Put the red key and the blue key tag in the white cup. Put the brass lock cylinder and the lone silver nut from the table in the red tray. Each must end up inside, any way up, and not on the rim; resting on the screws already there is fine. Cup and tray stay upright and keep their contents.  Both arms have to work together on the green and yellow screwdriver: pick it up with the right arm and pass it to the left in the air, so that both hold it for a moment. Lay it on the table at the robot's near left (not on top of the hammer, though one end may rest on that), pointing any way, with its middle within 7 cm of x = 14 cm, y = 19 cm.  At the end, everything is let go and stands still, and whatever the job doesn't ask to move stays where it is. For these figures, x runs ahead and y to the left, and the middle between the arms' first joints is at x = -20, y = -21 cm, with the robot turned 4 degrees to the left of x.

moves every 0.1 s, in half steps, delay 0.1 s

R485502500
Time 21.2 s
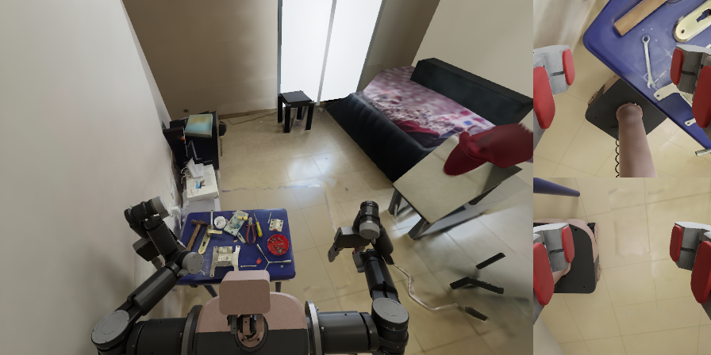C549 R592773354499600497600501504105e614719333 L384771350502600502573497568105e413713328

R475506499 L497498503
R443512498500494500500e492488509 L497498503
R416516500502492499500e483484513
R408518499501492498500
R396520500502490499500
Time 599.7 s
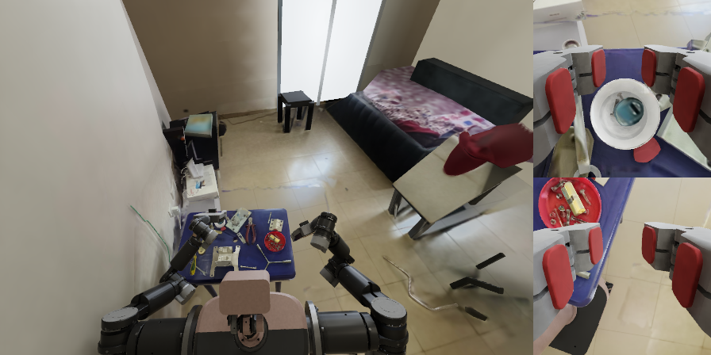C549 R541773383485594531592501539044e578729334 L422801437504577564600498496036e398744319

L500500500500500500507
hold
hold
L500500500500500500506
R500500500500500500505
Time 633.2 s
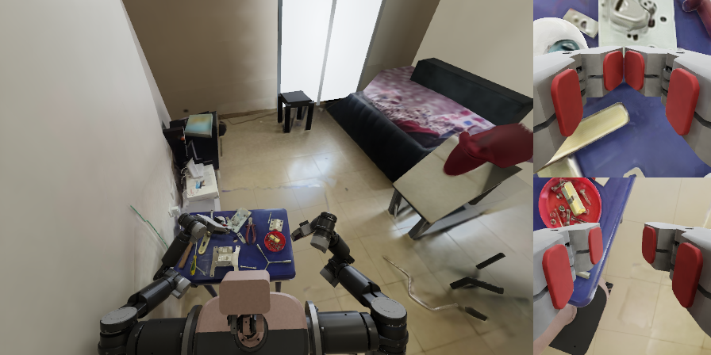C549 R541773383485594531592501539047e578729334 L436805413528588538582499443010e392740322

L495500504
R500500500500500500505 L495500504
L495500504
L497500503
L497500503
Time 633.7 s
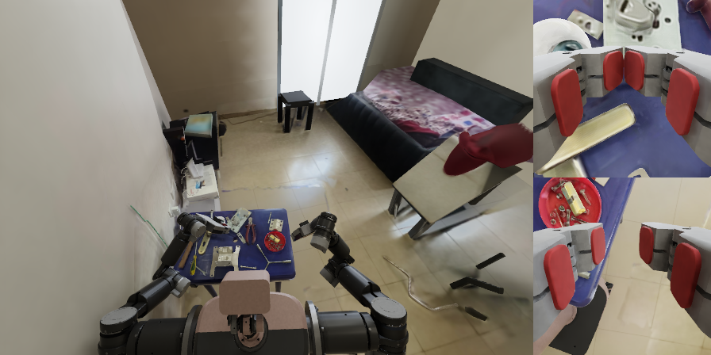C549 R541773383485594531592501539046e578729334 L435805414528588538582499443010e391740323

L497500503
L496500501
L496498501
R500500500500500500505 L495500504
L495500504
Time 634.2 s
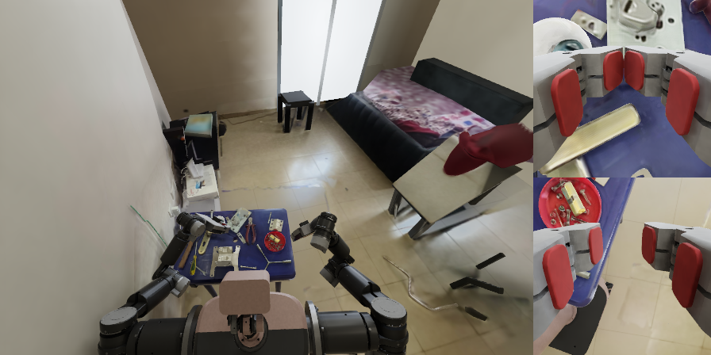C549 R541773383485594531592501539047e578729334 L434805414528588538582499443010e391739323

L497500503
R500500500500500500505
hold
L501500498
L503500497
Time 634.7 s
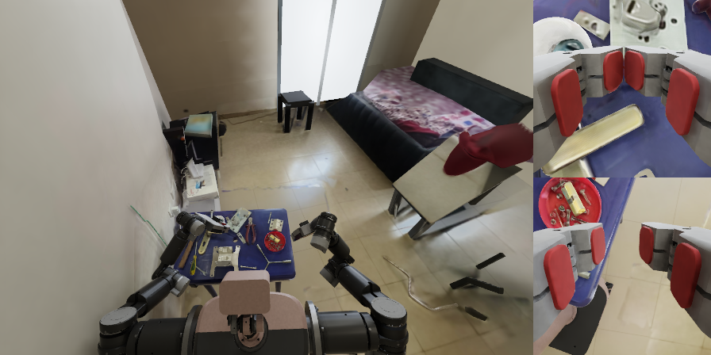C549 R541773383485594531592501539044e578729334 L434805415528588538582499443010e391739323

hold
L502500499
L503500497
R500500500500500500505
hold
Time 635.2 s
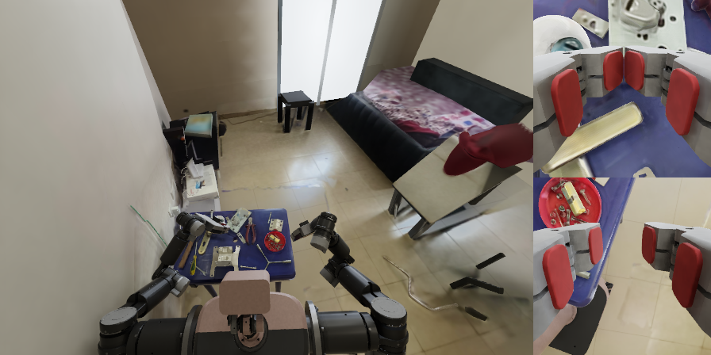C549 R541773383485594531592501539047e578729334 L434806414528588538582499443010e391739323

hold
R500500500500500500505
hold
hold
hold
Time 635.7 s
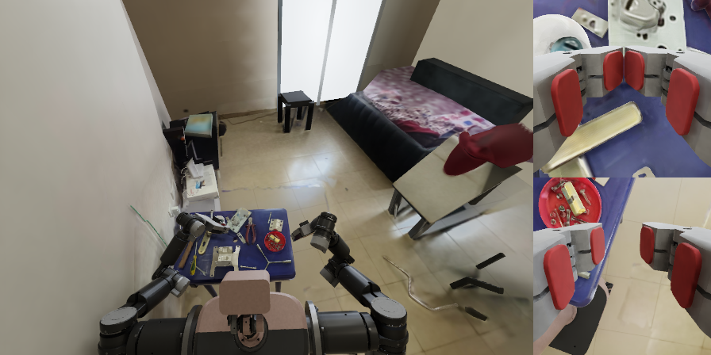C549 R541773383485594531592501539045e578729334 L434806414528588538582499443010e391739323

hold
hold
hold
R500500500500500500505
hold
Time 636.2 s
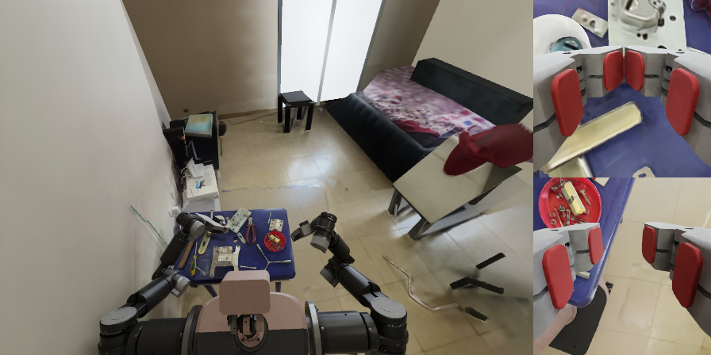C549 R541773383485594531592501539048e578729334 L434806414528588538582499443010e391739323

hold
R500500500500500500505
hold
hold
hold
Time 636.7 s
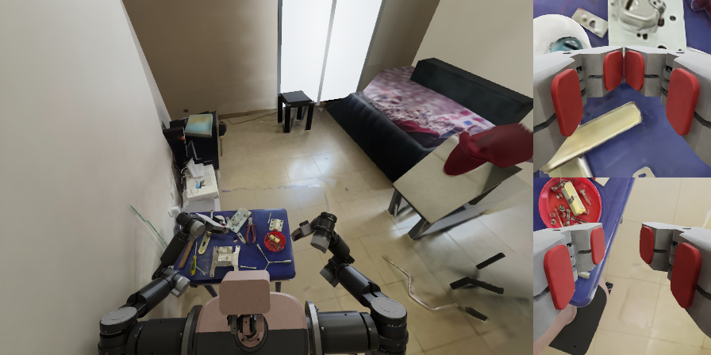C549 R541773383485594531592501539046e578729334 L434806414528588538582499443010e391739323

hold
hold
hold
R500500500500500500505
hold
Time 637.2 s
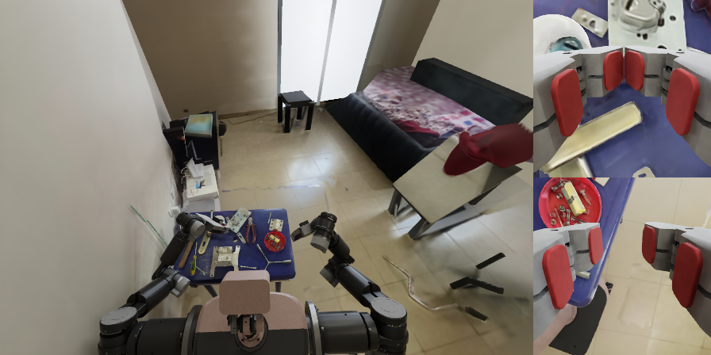C549 R541773383485594531592501539047e578729334 L434806414528588538582499443010e391739323

hold
R500500500500500500505
hold
hold
hold
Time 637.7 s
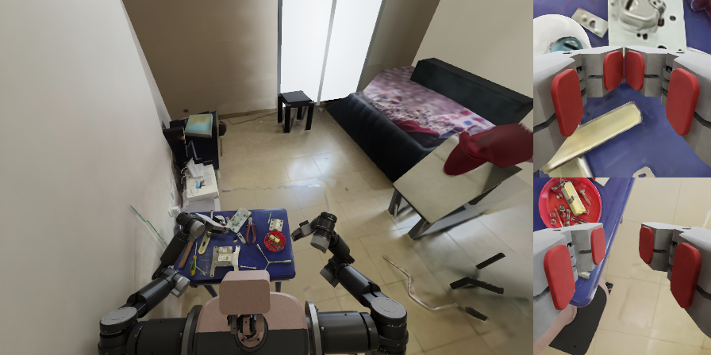C549 R541773383485594531592501539046e578729334 L434806414528588538582499443010e391739323

hold
hold
hold
R500500500500500500505
hold
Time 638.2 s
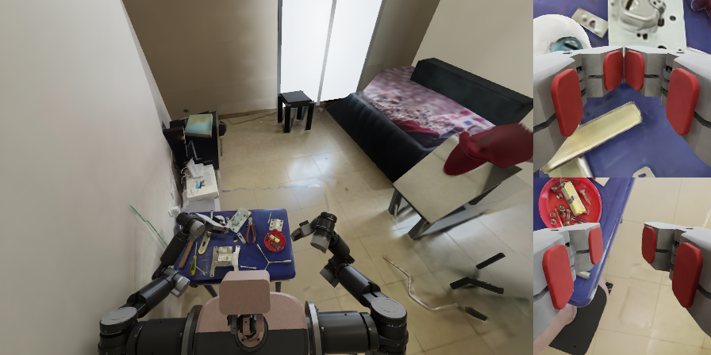C549 R541773383485594531592501539046e578729334 L434806414528588538582499443010e391739323

hold
R500500500500500500505
hold
hold
hold
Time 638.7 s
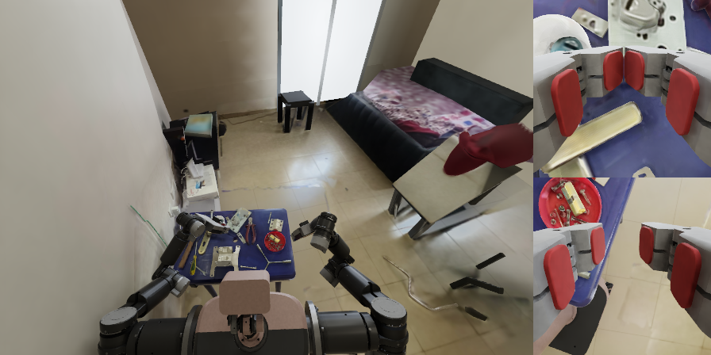C549 R541773383485594531592501539045e578729334 L434806414528588538582499443010e391739323

hold
hold
hold
hold
hold
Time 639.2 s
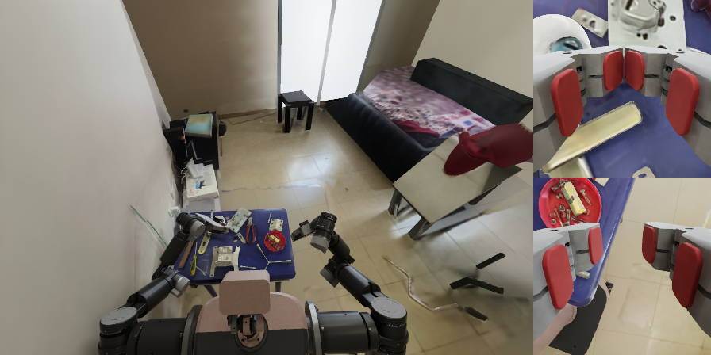C549 R541773383485594531592501539046e578729334 L434806414528588538582499443010e391739323

hold
R500500500500500500505
hold
hold
hold
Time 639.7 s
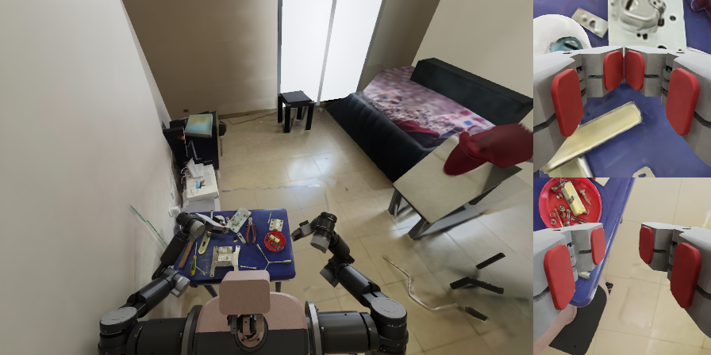C549 R541773383485594531592501539048e578729334 L434806414528588538582499443010e391739323

hold
hold
hold
hold
hold
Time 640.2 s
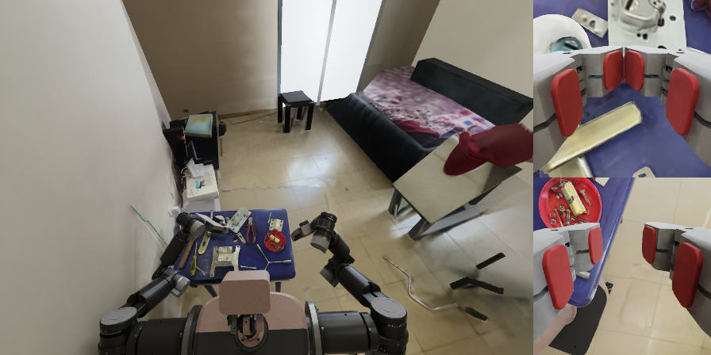C549 R541773383485594531592501539045e578729334 L434806414528588538582499443010e391739323

hold
R500500500500500500505
L500500500
L500502500
R500500500500500500505 L500502500
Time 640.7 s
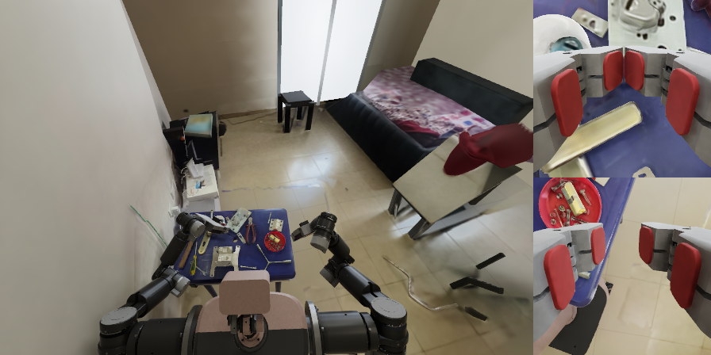C549 R541773383485594531592501539045e578729334 L434806414528588538582499443010e391739323

L498504501
hold
L500502500
L500504500
L500504500
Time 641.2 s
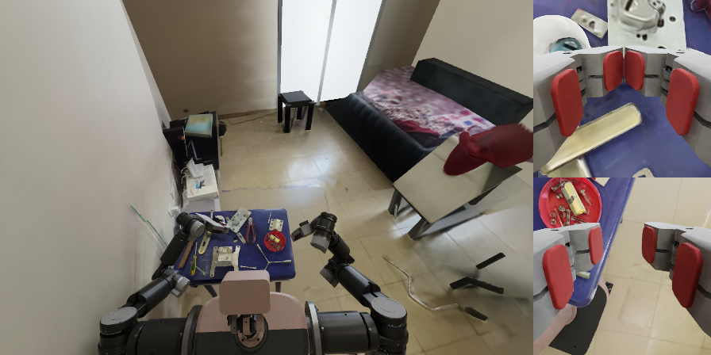C549 R541773383485594531592501539047e578729334 L434806414528588538582499443010e391739323

hold
R500500500500500500506 L500502500
L500504500
L500504500
R500500500500500500505
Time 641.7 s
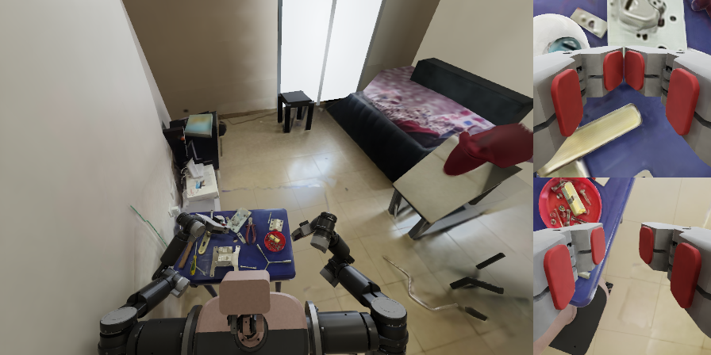C549 R541773383485594531592501539048e578729334 L434806414528588538582499443010e391740322

hold
hold
hold
hold
hold
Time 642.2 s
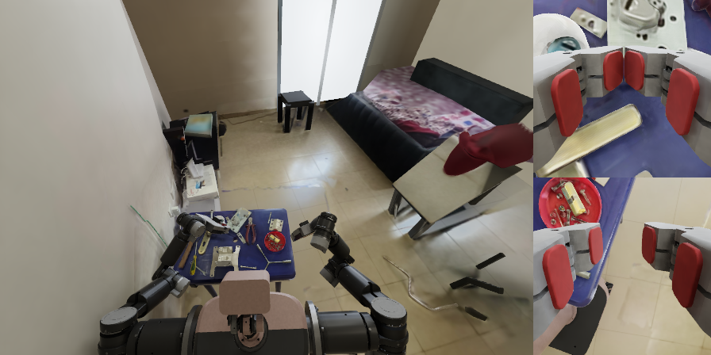C549 R541773383485594531592501539046e578729334 L434806414528588538582499443010e391740322

hold
R500500500500500500505
hold
hold
hold
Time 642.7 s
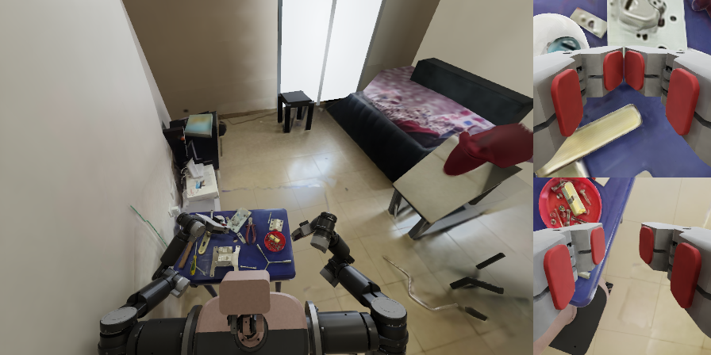C549 R541773383485594531592501539048e578729334 L434806414528588538582499443010e391740322

hold
hold
hold
hold
hold
